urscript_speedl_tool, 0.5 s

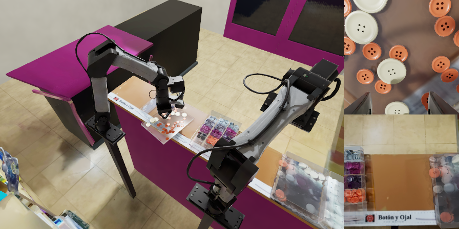R 368 504 420, 29 87 39, 80 0 -60, 98. L -37 779 668, 4 100 1, 17 1 -99, 45. Camera 827, 0 76 65, 100 0 0

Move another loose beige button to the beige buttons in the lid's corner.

speedl(in_tool([0.000, 0.000, 0.000, 0.00, 0.00, 0.00]), a=5) # right
rq_move(0) # right
speedl(in_tool([0.012, -0.005, 0.013, 0.00, 0.00, 0.06]), a=5) # left
rq_move(137) # left
